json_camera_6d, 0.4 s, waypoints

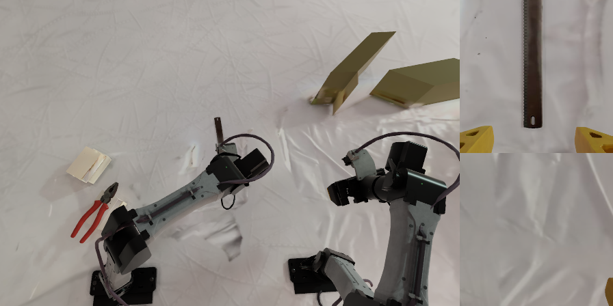R 338 92 704, -10 9 99, 95 -28 13, 93. L -4 69 802, -6 -1 100, 99 -14 6, 50. Camera 886, 0 -39 -92
{"right": {"position": [0.338, 0.092, 0.704], "rotation": [-0.288, -0.956, 0.055, 0.952, -0.279, 0.125], "gripper": 0.093}, "left": {"position": [-0.004, 0.069, 0.802], "rotation": [-0.141, -0.990, -0.019, 0.988, -0.142, 0.058], "gripper": 0.050}}

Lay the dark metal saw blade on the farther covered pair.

{"right": {"position": [0.338, 0.092, 0.704], "rotation": [-0.288, -0.956, 0.056, 0.952, -0.279, 0.126], "gripper": 0.094}, "left": {"position": [-0.023, -0.003, 0.921], "rotation": [-0.138, -0.990, -0.009, 0.988, -0.139, 0.068], "gripper": 0.050}}
